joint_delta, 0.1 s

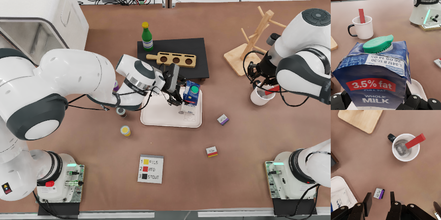R joints 28 -34 2 -154 3 121 60, 308 -335 263, 0 0 -100, -49 -87 0, 36. L joints -62 25 8 -121 -103 140 136, 316 -73 126, -16 -79 -59, -98 20 1, 79. Camera -96 26 1037, 35 1 -94, -1 -100 -2

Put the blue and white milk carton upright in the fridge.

L500500500500500500500507
